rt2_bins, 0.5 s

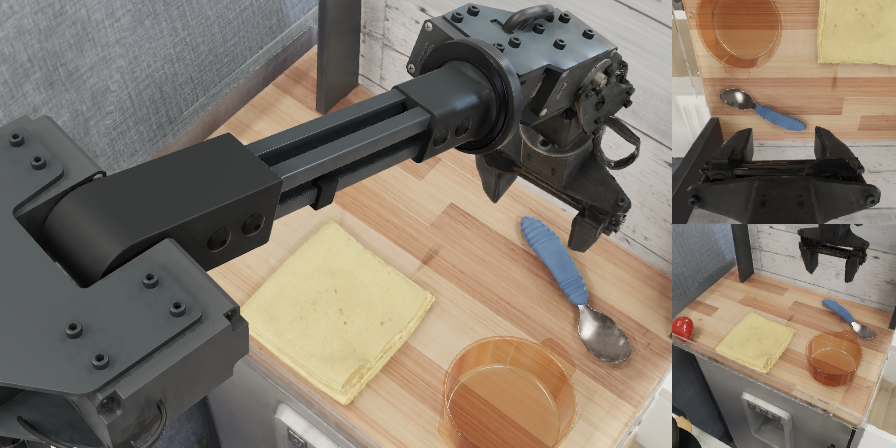R 341 -35 129, 21 0 -98, 0 100 0, 51. Camera 4 -152 599, 43 36 -83, 65 -76 0

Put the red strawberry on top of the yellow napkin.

0 100 179 122 130 137 127 0
